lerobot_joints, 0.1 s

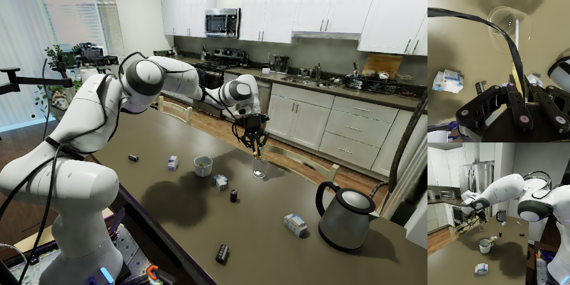R joints 35 54 -51 -74 9 100 151, 670 -90 142, -26 -47 -84, 41 -84 35, 16. Camera -17 -497 628, 62 61 -49, 71 -71 2
{"j1.pos": 35.5, "j2.pos": 53.7, "j3.pos": -51.3, "j4.pos": -74.2, "j5.pos": 9.4, "j6.pos": 99.9, "j7.pos": 151.1, "grip.pos": 19}

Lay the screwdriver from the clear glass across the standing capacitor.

{"j1.pos": 48.8, "j2.pos": 38.6, "j3.pos": -59.2, "j4.pos": -93.7, "j5.pos": 3.9, "j6.pos": 110.9, "j7.pos": 138.9, "grip.pos": 0}
